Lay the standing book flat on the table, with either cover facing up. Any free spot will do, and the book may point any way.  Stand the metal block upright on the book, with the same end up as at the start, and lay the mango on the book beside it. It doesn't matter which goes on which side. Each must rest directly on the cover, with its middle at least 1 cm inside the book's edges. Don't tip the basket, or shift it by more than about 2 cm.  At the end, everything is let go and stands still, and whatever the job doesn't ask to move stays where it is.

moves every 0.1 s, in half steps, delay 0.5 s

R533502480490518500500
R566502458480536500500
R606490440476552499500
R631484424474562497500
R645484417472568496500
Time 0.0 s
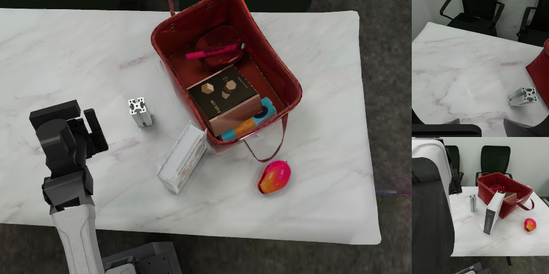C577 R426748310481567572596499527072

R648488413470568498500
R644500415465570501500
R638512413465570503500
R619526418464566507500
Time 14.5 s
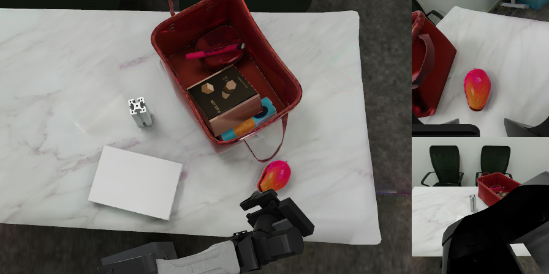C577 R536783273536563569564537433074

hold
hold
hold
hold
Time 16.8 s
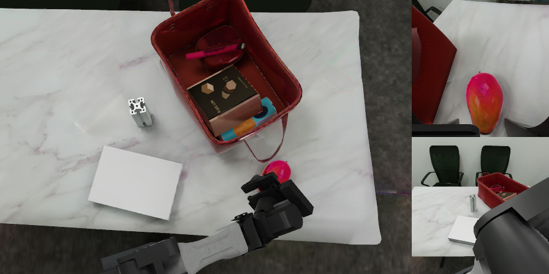C577 R537793285533563570563540433074

R528502512502498492500
R526502511502498492500
R520502510502498492500
R515500507501500494500
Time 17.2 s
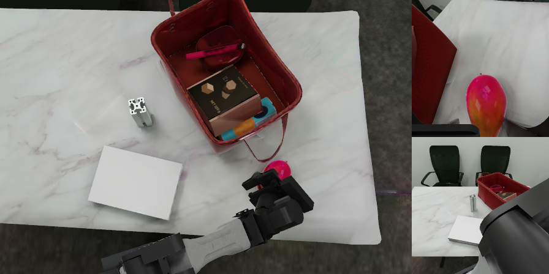C577 R537794287533563570564540434074

R511496504
R508496502
hold
hold
hold
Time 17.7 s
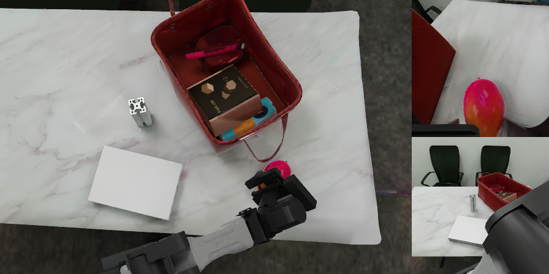C577 R540795288533563570564539435074

hold
hold
hold
hold
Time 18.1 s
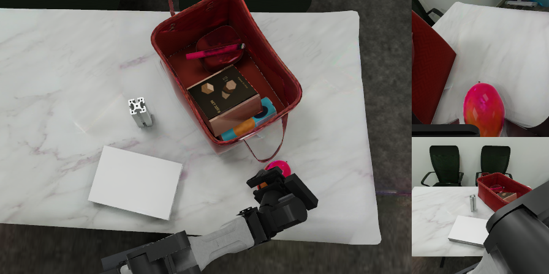C577 R541794289534561571565539435074

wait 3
R498502498500500500460
R498502500500500500460
R498502500500500500460
R498502498500500502460
R498502498500500502460
R498502498500500502460
R466488487499488506490
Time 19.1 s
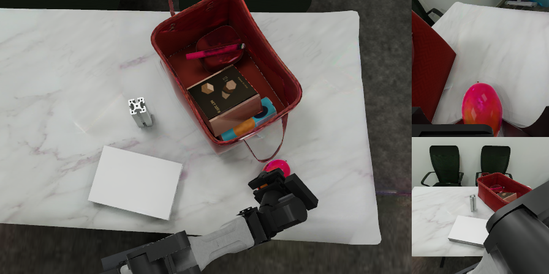C577 R541794289535561571565538435061

R433472476498478510490
R383454472498464510490
R345438471502456511490
R314442471505450507490
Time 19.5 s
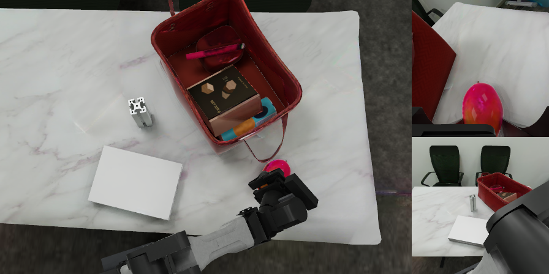C577 R541794289535561571566538435060

R301456474506448509490
R291474474502448511490
R286482477500450512490
R287478482498452512490
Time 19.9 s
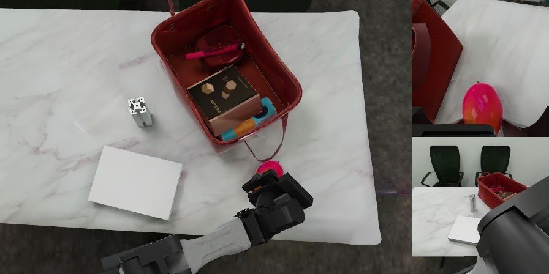C577 R534791287528563573571538440060

R295474483498454512490
R311470488500454512490
R321470488499454516490
R351482492504458513490
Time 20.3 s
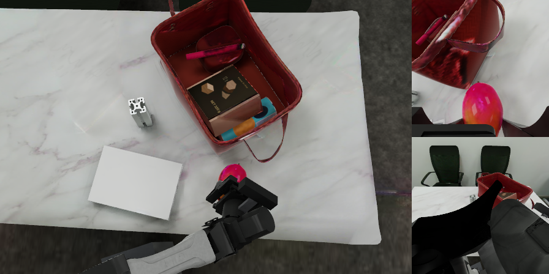C577 R509783282512562577583537457060

R376494496509462508490
R423524499509476506490
R456544503509486504490
R480554496500500508490
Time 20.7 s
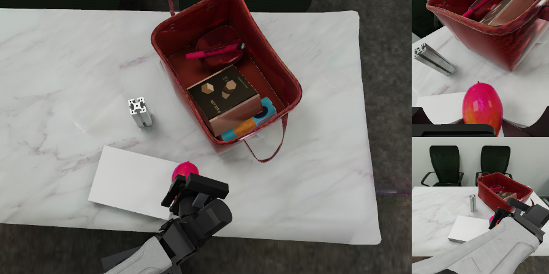C577 R481777283494562578591535479060

R490548490494508509490
R493526495495506507490
R496516497497506504490
R496510499
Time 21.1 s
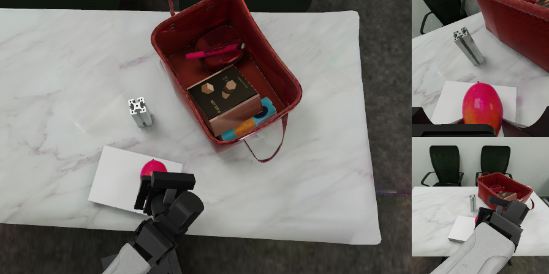C577 R465777283479561577594535498060

R496508499
R494508499
R494506499
R494504499
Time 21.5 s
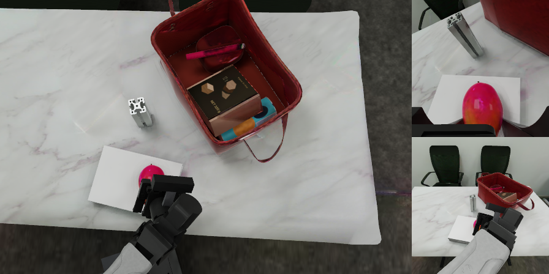C577 R463783281478562575593537496060

R496502499
R496500497
hold
hold
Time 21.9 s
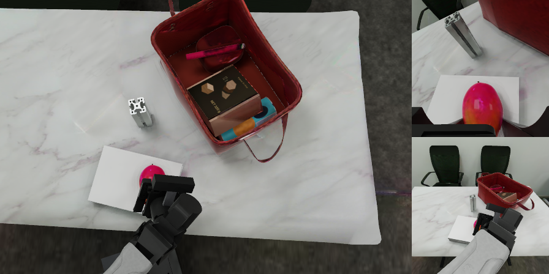C577 R464784281479562575593537495060

hold
hold
hold
R498500498500500502514
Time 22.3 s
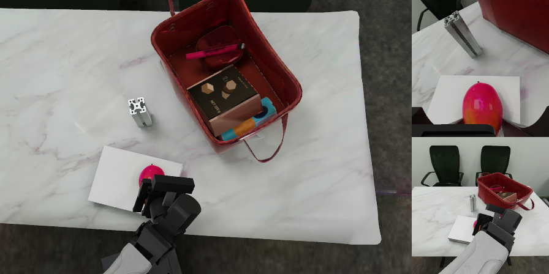C577 R463784281479562576592538494060

R498500498500500502514
R488492479499492504514
R477486463498482508500
R486468450501486506500
R502448449504490503500
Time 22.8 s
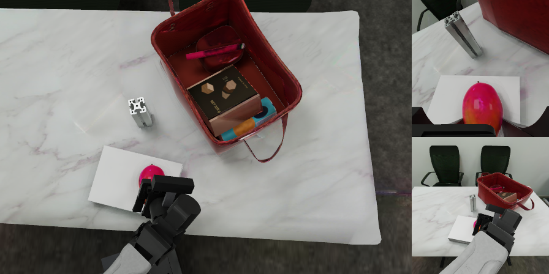C577 R463784281479562576592538495060

R539428508510498482500
R565422562514502462500
R539424620525496458500
R524426656533500460500
